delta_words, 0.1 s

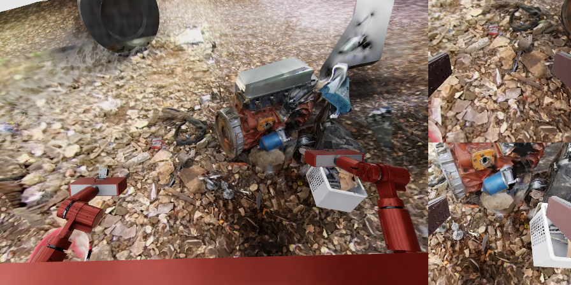R 400 684 496, -1 67 74, 100 0 2, 94. L -421 742 421, -4 68 73, 100 4 2, 94. Base. Camera 1375, -1 78 62, 100 2 0

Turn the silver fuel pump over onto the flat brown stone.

R right 0 close 1 B508506498
